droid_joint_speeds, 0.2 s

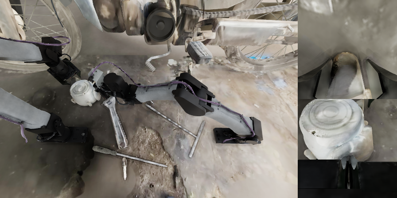R joints 72 158 122 23 1 0, 229 290 43, 32 92 -23, 94 -33 0, 0. L joints 7 97 50 -22 -15 -40, 318 460 20, 31 29 -90, 76 -65 5, 62. Camera -82 12 568, 45 0 -90, 1 -100 1

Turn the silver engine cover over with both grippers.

[-0.01, 0.00, -0.01, 0.01, -0.04, -0.03, 1.00, 0.00, 0.01, 0.00, 0.01, 0.00, 0.01, 0.29]
